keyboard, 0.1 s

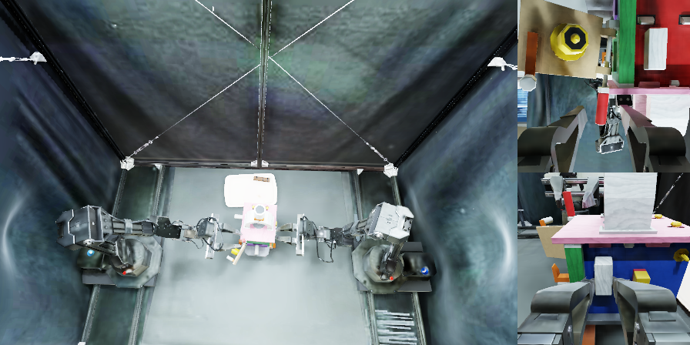R 86 1148 306, -98 17 9, 9 0 100, 18. L -49 1077 266, 98 18 -8, 8 0 100, 33. Camera 1254, 2 90 44, 100 -2 0

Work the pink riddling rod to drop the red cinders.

R> x18 L> d2 f1 s1
